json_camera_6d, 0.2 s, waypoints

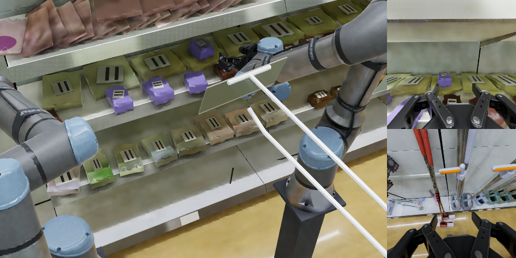R -202 356 718, 19 94 27, -92 27 -28, 87. L 133 -274 1704, -42 -52 75, 91 -29 31, 88. Camera 1080, 0 -73 -69
{"right": {"position": [-0.202, 0.356, 0.718], "rotation": [0.342, 0.197, -0.919, -0.920, 0.270, -0.285], "gripper": 0.087}, "left": {"position": [0.133, -0.274, 1.704], "rotation": [-0.056, -0.807, -0.588, 0.907, -0.288, 0.308], "gripper": 0.088}}

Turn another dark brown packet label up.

{"right": {"position": [-0.202, 0.356, 0.718], "rotation": [0.342, 0.197, -0.919, -0.920, 0.270, -0.285], "gripper": 0.087}, "left": {"position": [0.183, -0.262, 1.728], "rotation": [-0.072, -0.808, -0.585, 0.879, -0.328, 0.345], "gripper": 0.087}}
